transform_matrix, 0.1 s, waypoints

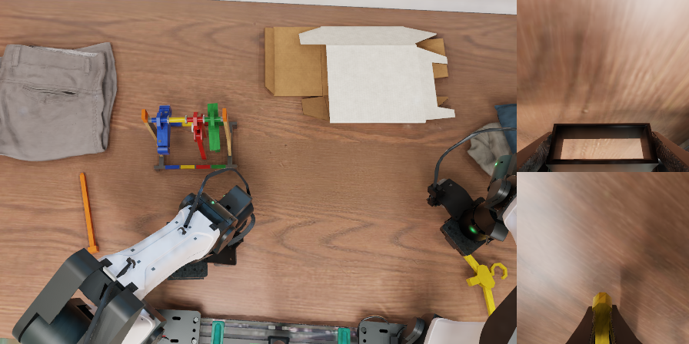R 210 -335 44, -6 3 -100, 62 -78 -6, 10. L 137 207 46, -8 42 -90, -99 -13 3, 58. Camera 48 39 921, 29 2 -96, 6 -100 0
right matrix: 0.784 0.618 -0.055 0.210 0.620 -0.784 0.030 -0.335 -0.025 -0.058 -0.998 0.044; gripper: 0.010
left matrix: 0.101 -0.992 -0.081 0.137 -0.899 -0.125 0.420 0.207 -0.427 0.030 -0.904 0.046; gripper: 0.058

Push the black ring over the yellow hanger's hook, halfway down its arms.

right matrix: 0.788 0.615 -0.019 0.224 0.615 -0.788 -0.009 -0.346 -0.021 -0.005 -1.000 0.077; gripper: 0.000
left matrix: 0.180 -0.984 0.011 0.154 -0.954 -0.172 0.247 0.181 -0.241 -0.055 -0.969 0.072; gripper: 0.048
